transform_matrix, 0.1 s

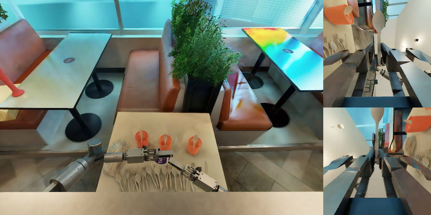R 354 -53 287, 50 85 14, 5 13 -99, 9. L 396 -45 285, 10 -99 -8, -1 -9 100, 18. Base. Camera 51 0 1029, 66 0 -75, 0 -100 0
right matrix: 0.864 0.051 0.500 0.354 -0.503 0.132 0.854 -0.053 -0.022 -0.990 0.139 0.287; gripper: 0.009
left matrix: 0.995 -0.008 0.102 0.396 0.101 -0.085 -0.991 -0.045 0.016 0.996 -0.084 0.285; gripper: 0.018
base: 0.000 0.000 0.000

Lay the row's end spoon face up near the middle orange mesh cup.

right matrix: 0.865 0.047 0.500 0.353 -0.502 0.132 0.855 -0.054 -0.026 -0.990 0.138 0.286; gripper: 0.000
left matrix: 0.995 -0.008 0.100 0.396 0.099 -0.083 -0.992 -0.045 0.016 0.997 -0.082 0.286; gripper: 0.000
